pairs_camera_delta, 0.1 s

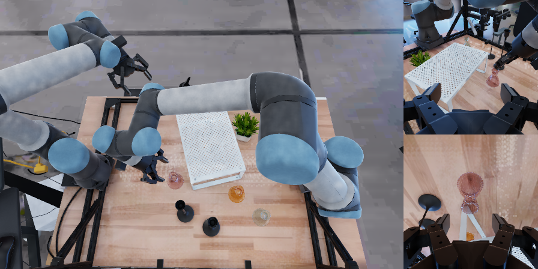R -146 135 909, 47 43 77, 15 -90 41, 61. L -226 -179 886, 62 77 13, -72 63 -28, 85. Camera 1031, -1 -42 -91

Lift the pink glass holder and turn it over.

R: position x=+5 y=+6 z=+7 rotation rx=+0.0 ry=-0.1 rz=+0.2 grip=-1 | L: position x=+0 y=+0 z=+0 rotation rx=+0.1 ry=+0.0 rz=+0.0
